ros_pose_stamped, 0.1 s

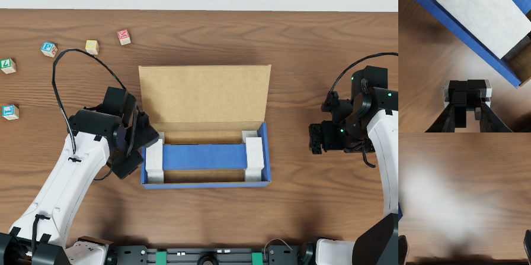R 261 -291 153, 1 -1 -100, 3 -100 1, 93. L 228 199 121, 1 -1 -100, -74 -68 0, 22. Camera 40 41 903, 32 -2 -95, 0 -100 2
right_pose: {position: {x: 0.2608, y: -0.2913, z: 0.1531}, orientation: {x: 1.000, y: 0.015, z: 0.003, w: 0.003}}
right_gripper: {position: 0.0926}
left_pose: {position: {x: 0.2281, y: 0.1992, z: 0.1207}, orientation: {x: 0.916, y: -0.402, z: 0.005, w: 0.003}}
left_gripper: {position: 0.0221}

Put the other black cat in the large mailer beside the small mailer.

right_gripper: {position: 0.0938}
left_pose: {position: {x: 0.2567, y: 0.1236, z: 0.1400}, orientation: {x: 0.834, y: -0.551, z: 0.017, w: -0.002}}
left_gripper: {position: 0.0093}
